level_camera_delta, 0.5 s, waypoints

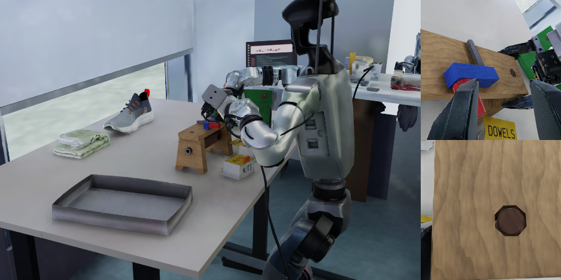R 25 460 1457, -33 76 -55, -87 -1 49, 73. L 18 373 1320, -40 25 88, 57 -68 45, 29. Camera 549, 0 33 94, 100 0 0

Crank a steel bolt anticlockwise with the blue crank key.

R500504499499502499459 L475498508494537527521
